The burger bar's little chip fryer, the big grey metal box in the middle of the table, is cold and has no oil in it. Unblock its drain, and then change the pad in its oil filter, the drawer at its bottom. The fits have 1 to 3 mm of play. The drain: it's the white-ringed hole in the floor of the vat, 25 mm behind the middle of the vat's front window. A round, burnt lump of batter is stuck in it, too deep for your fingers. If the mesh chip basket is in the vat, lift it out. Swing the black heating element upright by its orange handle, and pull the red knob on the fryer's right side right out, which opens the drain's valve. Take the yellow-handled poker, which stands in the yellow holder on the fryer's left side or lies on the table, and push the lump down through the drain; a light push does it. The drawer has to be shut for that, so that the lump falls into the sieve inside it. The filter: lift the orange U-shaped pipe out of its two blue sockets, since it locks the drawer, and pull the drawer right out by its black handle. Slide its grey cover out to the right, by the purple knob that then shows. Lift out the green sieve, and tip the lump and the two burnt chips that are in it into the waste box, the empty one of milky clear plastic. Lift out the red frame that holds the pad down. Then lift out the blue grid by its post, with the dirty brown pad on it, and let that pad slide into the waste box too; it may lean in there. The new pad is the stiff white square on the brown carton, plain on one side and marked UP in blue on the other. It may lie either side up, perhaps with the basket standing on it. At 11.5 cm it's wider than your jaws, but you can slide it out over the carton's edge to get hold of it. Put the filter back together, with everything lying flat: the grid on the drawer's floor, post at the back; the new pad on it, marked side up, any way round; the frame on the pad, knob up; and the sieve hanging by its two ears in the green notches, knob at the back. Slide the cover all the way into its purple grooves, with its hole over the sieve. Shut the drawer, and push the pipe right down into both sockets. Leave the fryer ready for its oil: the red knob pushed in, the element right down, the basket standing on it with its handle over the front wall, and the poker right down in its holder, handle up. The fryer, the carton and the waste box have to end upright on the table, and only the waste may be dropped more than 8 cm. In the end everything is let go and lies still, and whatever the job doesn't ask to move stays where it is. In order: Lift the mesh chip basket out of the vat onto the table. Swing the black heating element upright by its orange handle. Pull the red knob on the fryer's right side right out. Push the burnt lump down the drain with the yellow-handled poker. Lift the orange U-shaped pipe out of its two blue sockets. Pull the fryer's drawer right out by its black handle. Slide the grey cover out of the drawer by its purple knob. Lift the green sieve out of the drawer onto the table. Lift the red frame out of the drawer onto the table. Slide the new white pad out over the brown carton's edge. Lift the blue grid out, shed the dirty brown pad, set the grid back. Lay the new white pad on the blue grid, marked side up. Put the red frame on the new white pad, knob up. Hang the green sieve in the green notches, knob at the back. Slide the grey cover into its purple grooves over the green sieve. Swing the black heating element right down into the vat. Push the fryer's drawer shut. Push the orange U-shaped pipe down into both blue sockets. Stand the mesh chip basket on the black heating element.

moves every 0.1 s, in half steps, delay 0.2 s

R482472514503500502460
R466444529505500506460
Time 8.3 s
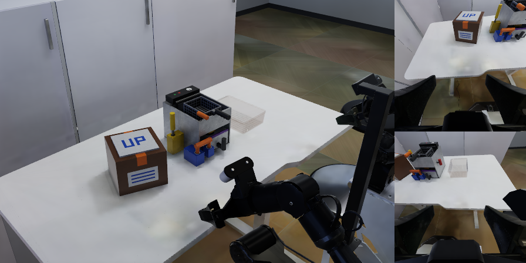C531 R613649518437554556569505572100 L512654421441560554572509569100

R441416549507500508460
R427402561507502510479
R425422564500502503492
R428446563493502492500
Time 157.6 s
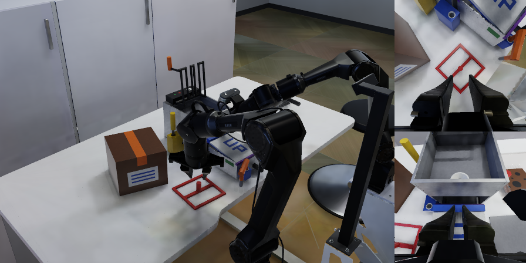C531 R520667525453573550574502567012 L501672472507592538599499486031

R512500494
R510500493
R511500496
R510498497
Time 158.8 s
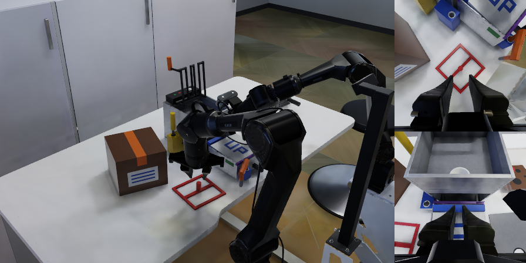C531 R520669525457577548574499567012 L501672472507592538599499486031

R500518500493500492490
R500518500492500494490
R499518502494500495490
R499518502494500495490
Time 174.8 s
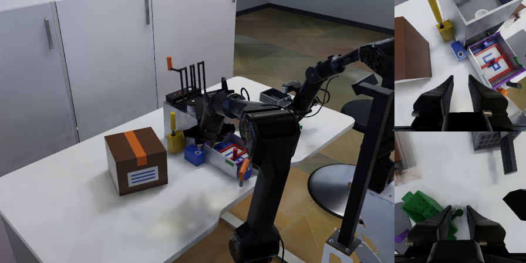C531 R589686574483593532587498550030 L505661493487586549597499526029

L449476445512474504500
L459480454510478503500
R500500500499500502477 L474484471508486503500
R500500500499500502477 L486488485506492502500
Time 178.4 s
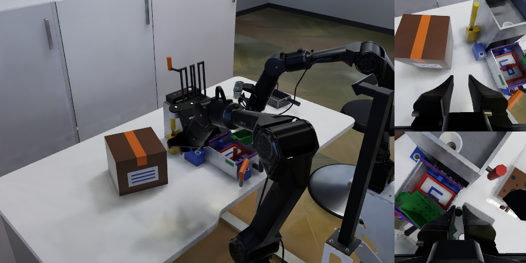C531 R538667533465593509520498598013 L493656481475581553590499544029

R482496464499486502490
R484496465499486502490
R486496469500488503490
R485494474500490503490
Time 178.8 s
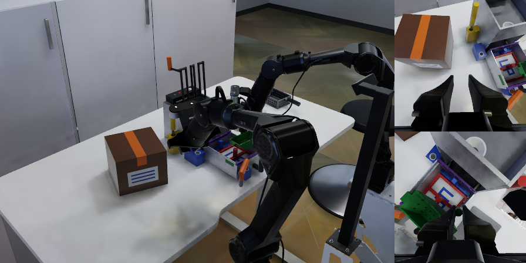C531 R535667527465593505511499599013 L493656481475581553590499544029

R487492480500492503490
R490498487500494503490
R492502491
R492506494
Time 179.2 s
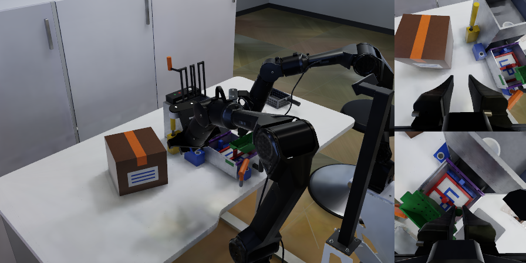C531 R534668523465594504507499600013 L493656481475581553590499544029

R493506492
R496504492
R496500492
R496498495
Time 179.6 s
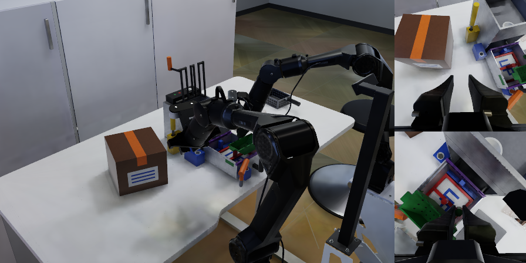C531 R534669524465593504507499600013 L493656481475581553590499544029

R496496495
R498496493
R498496493
R498496496
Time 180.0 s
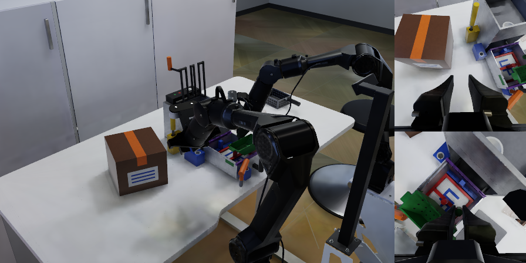C531 R533670523464593504506499600013 L493656481475581553590499544029

hold
hold
hold
hold
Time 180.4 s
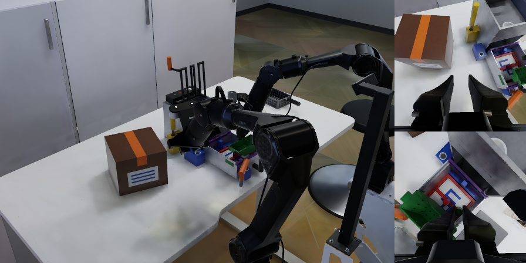C531 R533669522464593503505499600013 L493656481475581553590499544029

R499496502
R498492503
R499494504
R498494503
R500494503
R500494503
R500494503
R500494503
R500500503504500498490
R500508503505500496490
R502510501505500496490
R503516500506500492490
R504522498507500490490
R504522498507500490490
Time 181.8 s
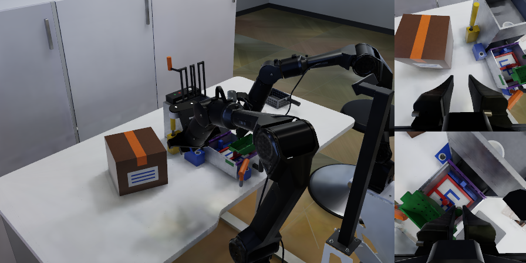C531 R533669523464593505505497600013 L493656481475581553590499544029

R504524498505500494490
R504524498
R504524498
R503528500
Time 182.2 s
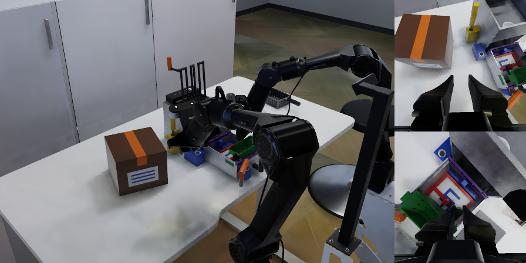C531 R533671522466594507504494600013 L493656481475581553590499544029

R503530500
R503526500
R503520500
R502516501
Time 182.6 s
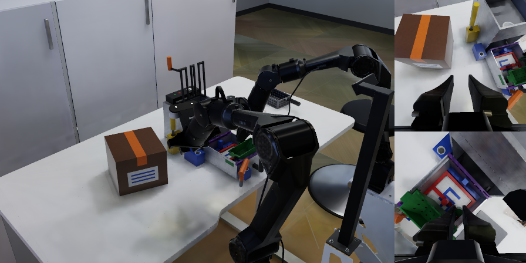C531 R533673522467594507504494600013 L493656481475581553590499544029

R501514498
R501514498
R501512496
R499508492
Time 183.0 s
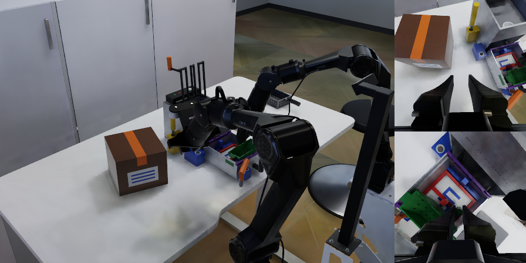C531 R533674522467594507505494600013 L493656481475581553590499544029

R497504490
R497502490
R498500493
R499502494
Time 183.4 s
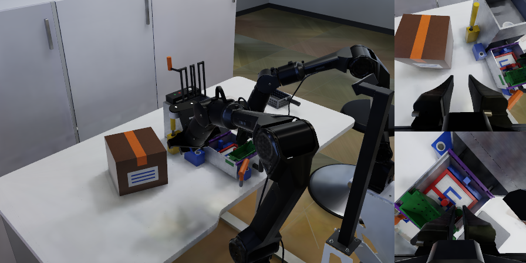C531 R533675521468594508505493600013 L493656481475581553590499544029

R499502494
R499500494
R499506494497500500490
R498510496496500502490
R498514496495500504490
R497516498495500504490
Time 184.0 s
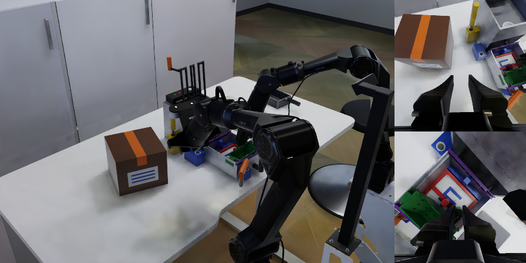C531 R533675521468594508505493600013 L493656481475581553590499544029

R498512496495500504490
R498506496
R498508499
R498510499495500504490
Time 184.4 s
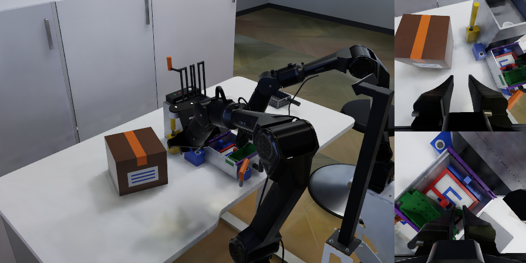C531 R533677521466594507505494600013 L493656481475581553590499544029

R497514500494500505490
R497514500494500505490
R498510499495500504490
R498504499
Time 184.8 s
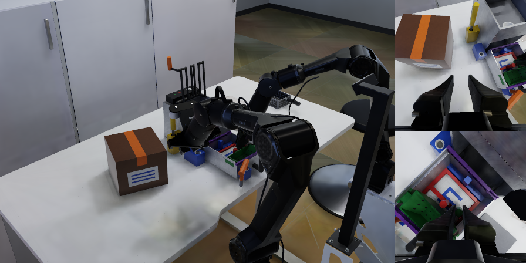C531 R533678522465593505505496600014 L493656481475581553590499544029

hold
hold
hold
R500502500499500502514 L488484523501498506506
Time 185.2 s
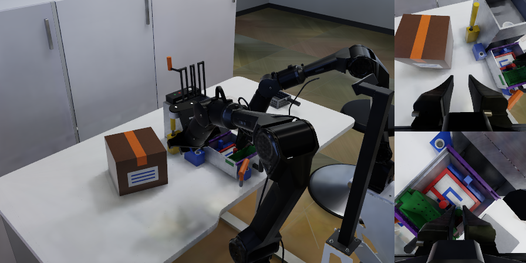C531 R533679521464593504505497600014 L493656481475581553590499544029

R500502500499500502514 L476470545503494510506
R500500500500500500510 L475472546501494508500
R512470501 L471468566503492512500
R524442501 L466458582505490516500
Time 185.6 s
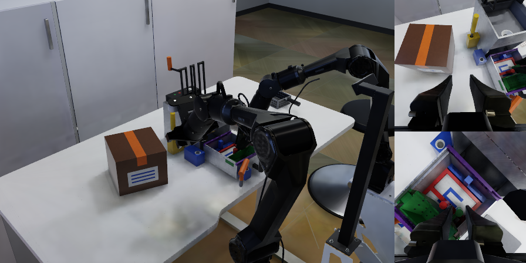C531 R533679521463593503505498600025 L491652485471579554589501546034

R538434513500498497500 L469454589508488516500
R544436528 L473456582511488516500
R550446537500496500500 L478462576510488513500
R556470545498494499500 L483464572510490513500
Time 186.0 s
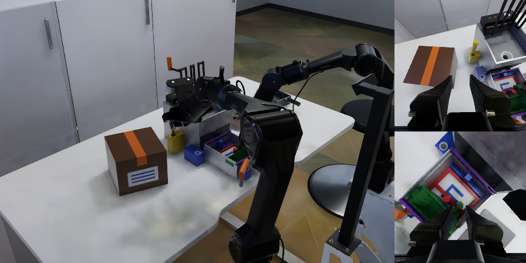C531 R536673522464593503505499600026 L486644498461573556586506551034

R566492552497492498500 L488464573513490512500
R571508555497492498500 L491464573513490512500
R553506539497494500500 L493480552508494509500
R554504535498494503500 L496478552510494510500
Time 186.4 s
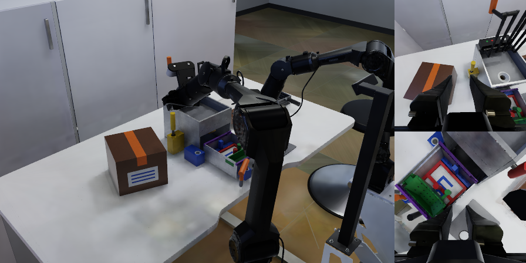C531 R545670530464593501502500600026 L483636511453565560582508556034

R558502539498494503500 L498474556513494510500
R569504549498492506500 L500466567519492512500
R551502535499494504500 L502478551513494510500
R556502529500494507500 L505476554514494508500
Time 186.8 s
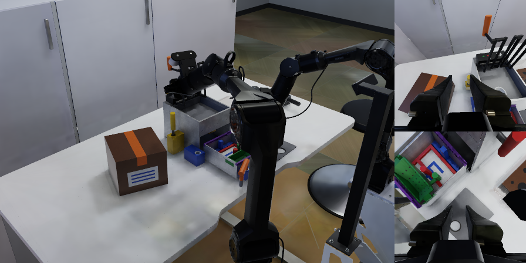C531 R554672537463593498500502600026 L482630520447557563580508560034

R561502528500494510500 L509470559517494508500
R568504533502494511500 L511466563520494510500
R546500525501496508500 L509480544514496508500
R540498520504496508500 L508484536512498507500
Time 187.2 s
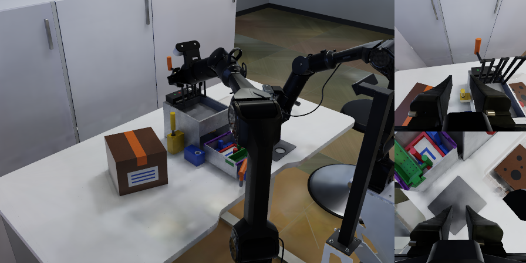C531 R564674543460592496498503600026 L483624530442547566577506563034

R538498516504498508500 L509486534511498506500
R539498514504498508500 L511484536511498506500
R533498512504498508500 L509488532509498504500
R523496510502498507500 L509496524505498504500
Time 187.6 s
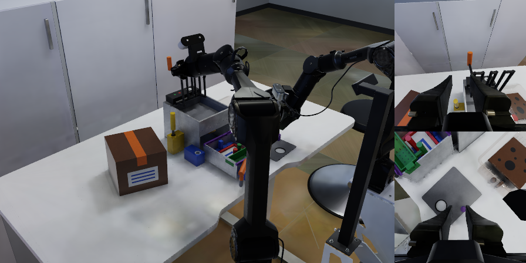C531 R571675547456590496496502600026 L485619536439539569576503565034

R518496506504498505500 L506500519505498504500
R516494505 L504502518
R516496505502500504500 L504500518503498502500
R516496505502500504500 L507500518505500504500
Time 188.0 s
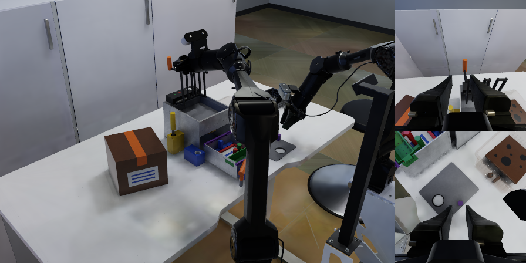C531 R574675548454589497495501600026 L486616539438534571575501566034

R516496502501500506500 L507500518
R514494501 L506504515503500502500
R508494499 L503506512
R504494498 L501510508
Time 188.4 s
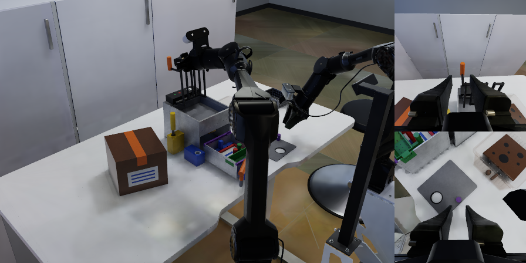C531 R577675549452588498496500600026 L487614541437531572575499566034

R502494497 L502510507
R502494497 L502512507
R502494497 L502510507
R501496498 L502510507
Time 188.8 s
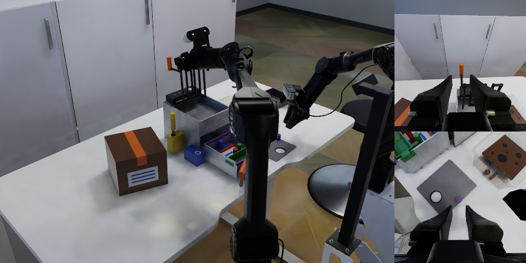C531 R577675550451587498496500600026 L487614542437530572575498566034

L502508504
L500504503
hold
hold
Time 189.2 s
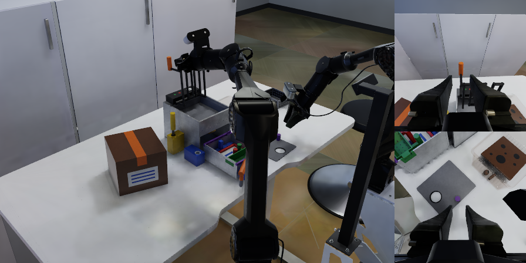C531 R577675550451587499496499600026 L487615543437531571575499566034

hold
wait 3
R488520499 L489506514
R477540498 L476510529
R468556499503502500500 L468512539
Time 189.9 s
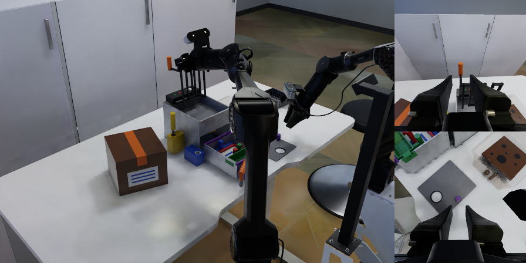C531 R577675550451587498496499600026 L487615543437530572575499566034

R467558500 L464512535
R473548502 L468508526
R480536503 L472504521
R485530504 L476502519
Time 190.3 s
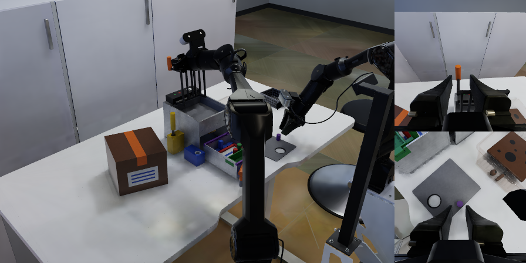C531 R573682548451587499496499600026 L483618549438530572576500566034

R488526503 L477502518
R489522502 L479502514
R492518501 L483500510
R494514501 L484500508
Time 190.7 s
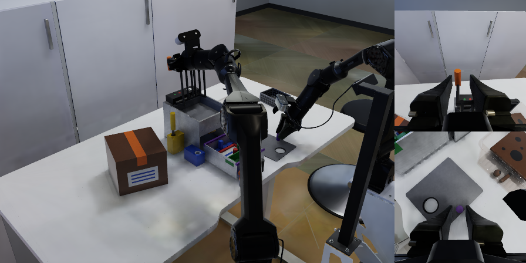C531 R571685548450587499496499600026 L480619553438530572576500565034

R496512502 L482500507
R499512502 L481502506
R499510502 L482502504
R499508502 L486502499
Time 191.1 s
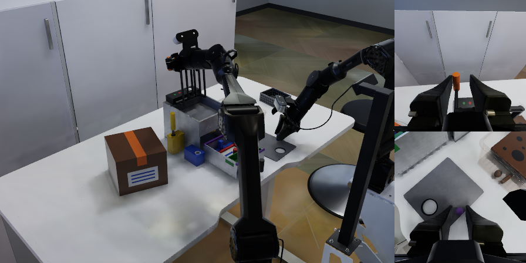C531 R570686548450587499497499600026 L479619556438530573576499565034

R500504500 L488500496
L490500493
L490498493
L490500493
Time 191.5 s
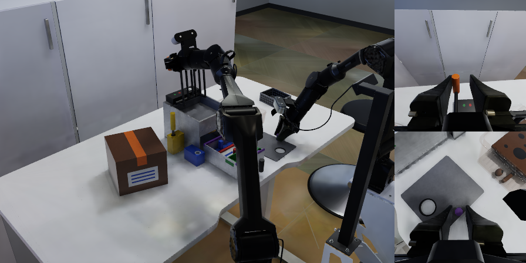C531 R570687548451587500497499600026 L478620557439530573576499565034

L490500493
L492498494
L496498495
L500496497
hold
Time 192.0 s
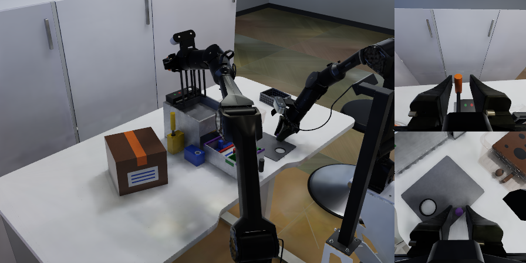C531 R570687548451587499496499600026 L477620556438531572576499565034

hold
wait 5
R500500500500502500481 L500498500502500501475
R500500500500502500481 L500498500502500501475
R499500502500502500492 L500498500502500501486
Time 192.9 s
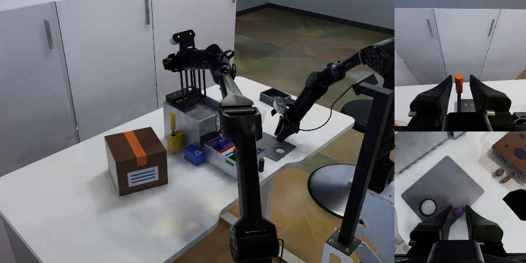C531 R570687548451587499496499600020 L477620556438531572575499566029

R500500500500500500494 L505498504
R500500500500500500494 L508500503
R500500500500500500494 L506500502
L503498502502500501506
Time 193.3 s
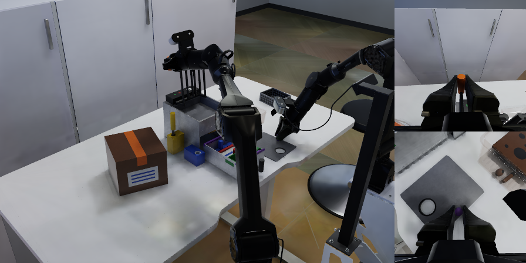C531 R570687548451587500496499600014 L476620555437531571575500566014

hold
R497476500 L521500478496500495500
R497452500500502500490 L542502457492500491500
R496454502 L537504460492500491500
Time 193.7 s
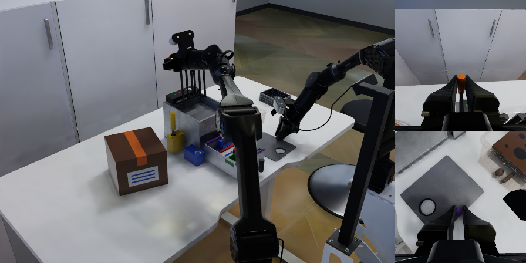C531 R570687548451587500497499600014 L476620555437531571575499566014

R481438498502504501490 L544508455488500489500
R465428496502508501490 L549514447485500486500
R468436496502506501490 L542514454487498488500
R471440496502508501490 L545522454485498486500
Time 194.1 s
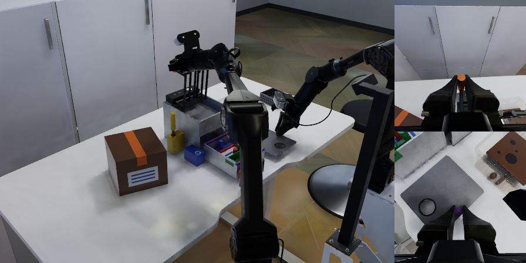C531 R569681549452588501500499600014 L482620549439536571575499566014

R472442494502508501490 L546528452484500485500
R477462498502508501490 L551538445482500484500
R484484498503506502490 L552546447480500483500
R493494500 L552556447479498482500
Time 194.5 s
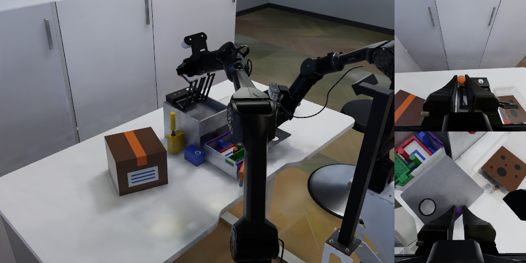C531 R564674547452588503504499600014 L488622541441543568575499566014

R496494505 L551564448478498479500
R498492506 L547574450478498479500
R498492506 L545580454477500480500
R498492506 L540584460477500480500
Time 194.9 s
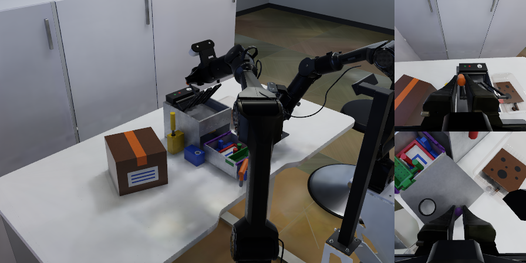C531 R563673546452588503506499600014 L496628533444553564575499566014

R498492506 L536588465478498479500
R499492504 L532596467477498478500
R499492504 L533606470477498478500
R499492502 L528606473476498479500
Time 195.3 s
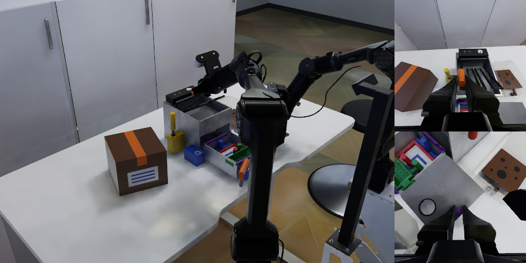C531 R563673547452588504506499600014 L501636527449562560576499565014

R499494502 L524604478478498483500
R499496502 L516590485482498487500
L513586490486498489500
L510578493487498490500
